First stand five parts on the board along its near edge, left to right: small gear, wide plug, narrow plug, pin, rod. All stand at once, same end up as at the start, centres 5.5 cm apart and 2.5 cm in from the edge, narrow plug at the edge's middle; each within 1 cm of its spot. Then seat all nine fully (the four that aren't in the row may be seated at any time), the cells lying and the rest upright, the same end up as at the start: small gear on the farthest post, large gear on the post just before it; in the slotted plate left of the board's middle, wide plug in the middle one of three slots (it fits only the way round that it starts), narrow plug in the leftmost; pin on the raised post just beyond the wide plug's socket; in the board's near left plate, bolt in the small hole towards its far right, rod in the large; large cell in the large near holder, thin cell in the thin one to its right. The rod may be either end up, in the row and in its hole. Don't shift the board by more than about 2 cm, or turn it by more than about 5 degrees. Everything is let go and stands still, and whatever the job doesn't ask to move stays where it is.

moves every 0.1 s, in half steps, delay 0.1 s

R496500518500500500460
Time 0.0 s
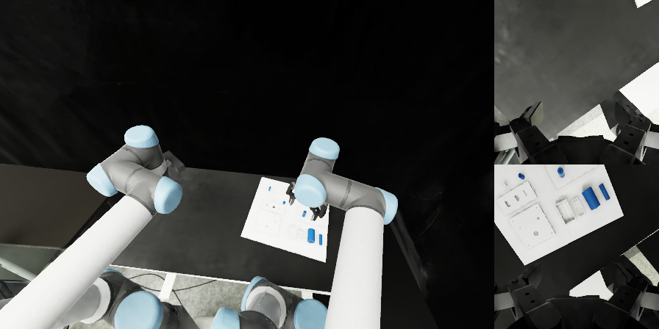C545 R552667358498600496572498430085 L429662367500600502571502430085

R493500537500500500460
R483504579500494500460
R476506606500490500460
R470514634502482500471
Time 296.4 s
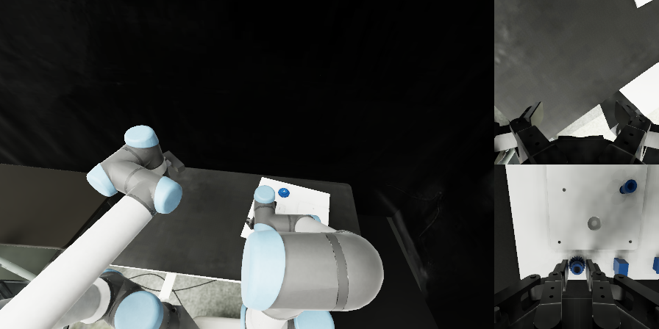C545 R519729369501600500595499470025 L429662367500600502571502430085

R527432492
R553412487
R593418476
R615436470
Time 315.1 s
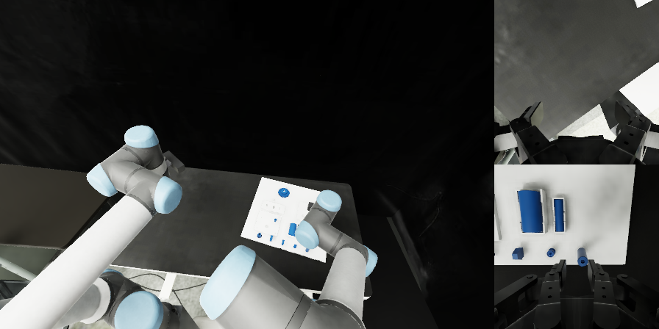C545 R568715354500600499595500470028 L429662367500600502571502430085

R355482547
R351492549
R347510549
R349518549
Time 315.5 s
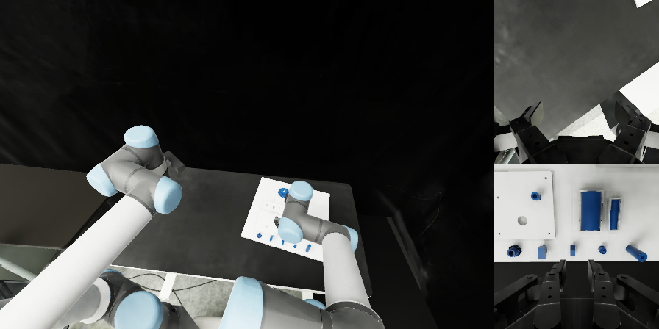C545 R543712361500600499595499470028 L429662367500600502571502430085

R370540543
R390556536
R438560523
R467552513
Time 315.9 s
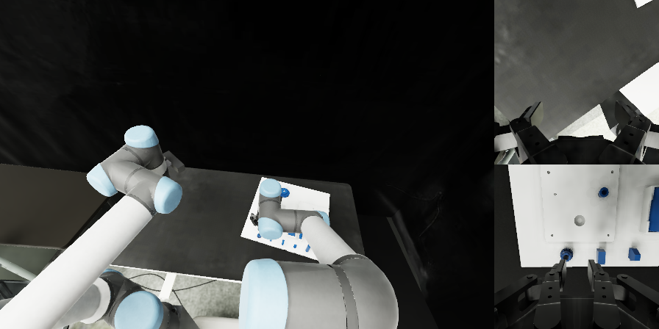C545 R521720368501600499595499470028 L429662367500600502571502430085

R493526505
R496512502
hold
hold
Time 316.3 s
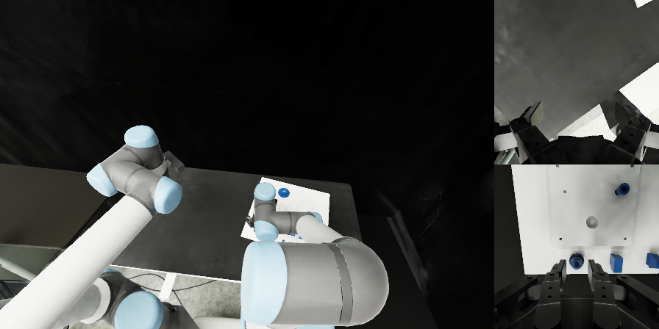C545 R519725369501600499595499470028 L429662367500600502571502430085

R500510502
R500520500
R498526500
R498522500
R500512500
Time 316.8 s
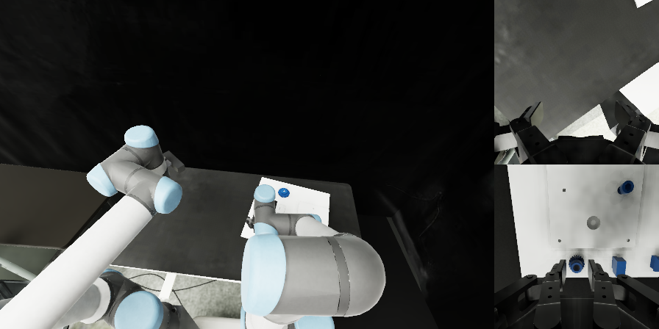C545 R519728369501600500595499470028 L429662367500600502571502430085

R500506498
hold
hold
hold
R498498500500500502473
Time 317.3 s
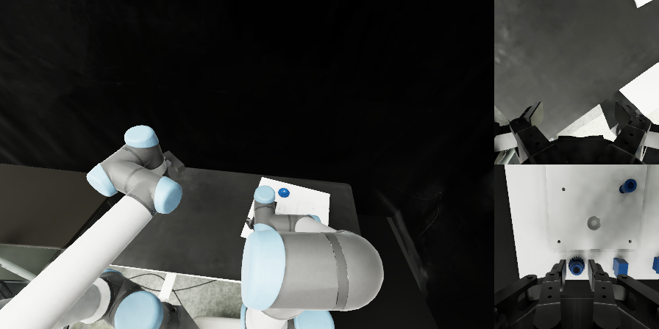C545 R519729369501600500595499470028 L429662367500600502571502430085

R498498500500500502473
R500498500500500500475
R500498500500500500487
R500480500500500500487
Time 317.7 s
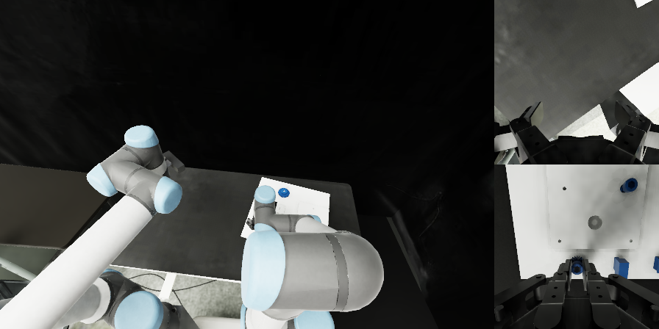C545 R518729369500600500595500470014 L429662367500600502571502430085

R500462502500500500487
R502444504
R500442504
R500460502
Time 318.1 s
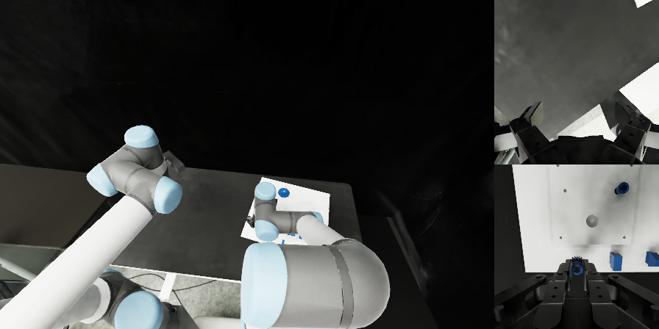C545 R519723369500600499595500470014 L429662367500600502571502430085

R500480504
R500496504
R500496504
R500496502
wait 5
R500516502
R500532502
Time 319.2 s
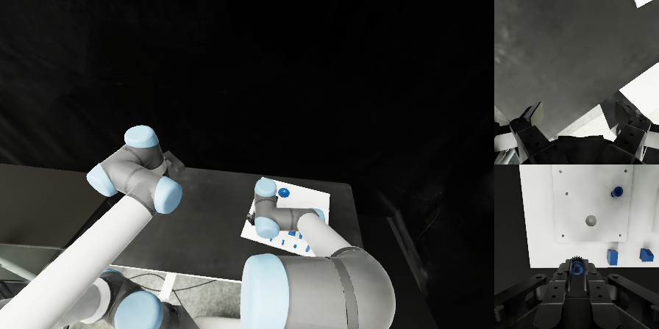C545 R518720369500600499595500470014 L429662367500600502571502430085

R500548500
R500550498
R500540496
R500526496
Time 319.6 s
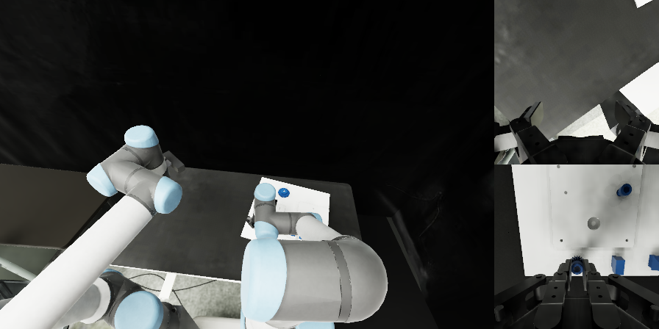C545 R518726369500600500595500470014 L429662367500600502571502430085

R500512498
R500508498
R500506498
R500504498
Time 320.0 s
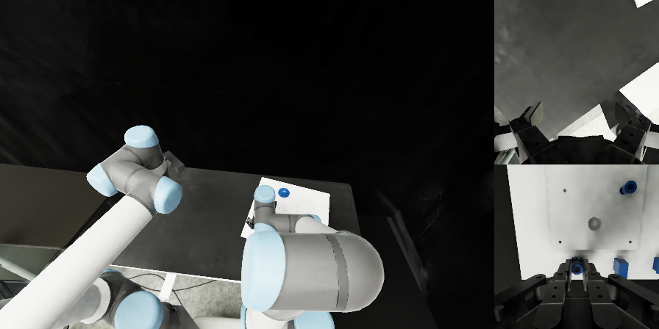C545 R518729369500600500595500470014 L429662367500600502571502430085

R500504498
R500504496
R500504498
R500504498
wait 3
R500502498500500500514
R500500498500500500514
R502482498500500500514
R502464498500500500505
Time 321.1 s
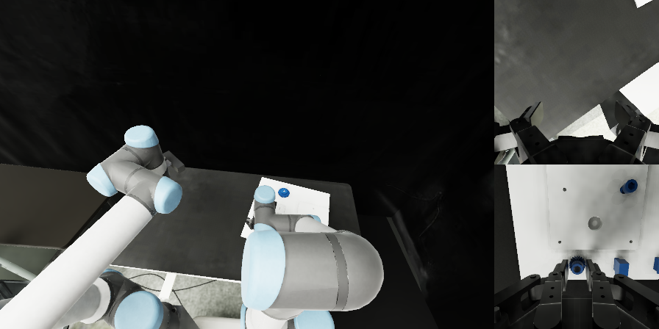C545 R518729369500600500595500470025 L429662367500600502571502430085

R527432492
R551414487
R593418474
R615438468
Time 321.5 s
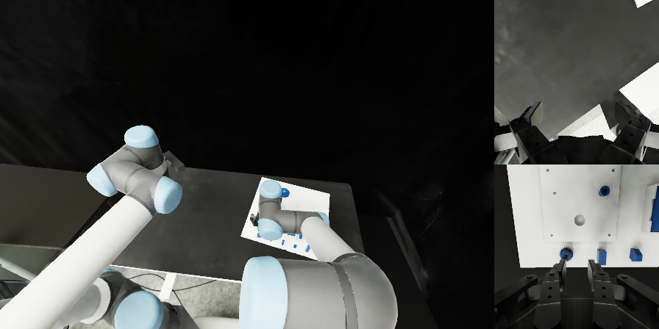C545 R524718367500600499595500470028 L429662367500600502571502430085

R634464462
R638478460
R638492458
R638500456
